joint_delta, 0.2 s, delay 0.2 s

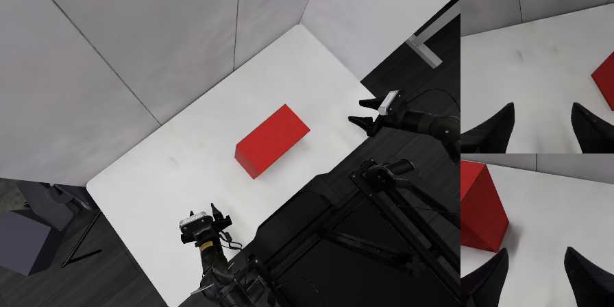R joints -18 45 -37 34 48 -49, 242 -296 259, 74 20 -64, 26 -97 0, 59. L joints 5 62 -42 -28 36 40, 300 283 227, 65 -21 -73, -29 -96 2, 59. Camera 280 197 948, 15 -13 -98, -62 -78 1

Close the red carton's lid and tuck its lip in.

R497502491502511504501 L582395533445544572501
